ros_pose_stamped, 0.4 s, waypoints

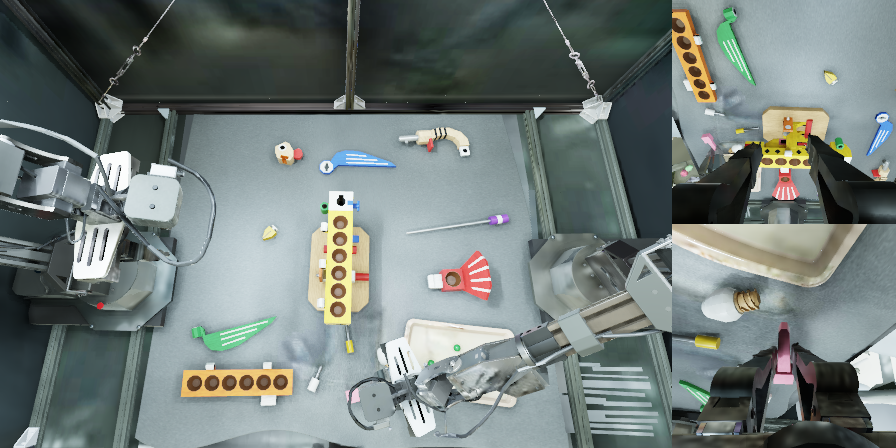R -203 -45 39, -14 51 -85, -96 -29 -2, 11. L 3 272 314, -1 -31 -95, 100 0 -1, 32. Camera -146 29 828, 32 1 -95, 1 -100 0
right_pose: {position: {x: -0.2032, y: -0.0451, z: 0.0395}, orientation: {x: -0.773, y: 0.572, z: 0.215, w: 0.170}}
right_gripper: {position: 0.0107}
left_pose: {position: {x: 0.0032, y: 0.2716, z: 0.3143}, orientation: {x: 0.697, y: 0.700, z: -0.113, w: 0.105}}
left_gripper: {position: 0.0318}

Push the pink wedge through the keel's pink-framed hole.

right_pose: {position: {x: -0.2039, y: -0.0442, z: 0.0414}, orientation: {x: -0.773, y: 0.570, z: 0.217, w: 0.173}}
right_gripper: {position: 0.0000}
left_pose: {position: {x: 0.0024, y: 0.2709, z: 0.3193}, orientation: {x: 0.702, y: 0.695, z: -0.111, w: 0.106}}
left_gripper: {position: 0.0390}
